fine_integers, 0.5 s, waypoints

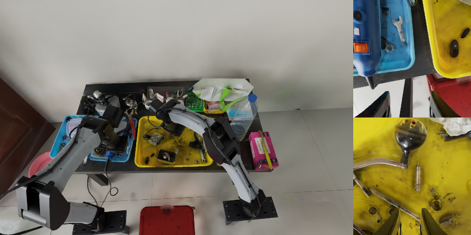R 373 -32 60, 19 -13 -97, -62 -78 -1, 20. L 262 209 152, 15 -3 -99, -27 -96 -1, 38. Camera -113 -20 925, 55 -2 -84, -8 -100 -3
37304,-3231,6004,28873,-10101,3476,2013,26201,20929,15186,30927,-4245,2402,3817

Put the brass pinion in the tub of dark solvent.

37603,-4056,4193,28404,-10148,3536,1942,25890,21876,15237,30924,-4319,2179,3806
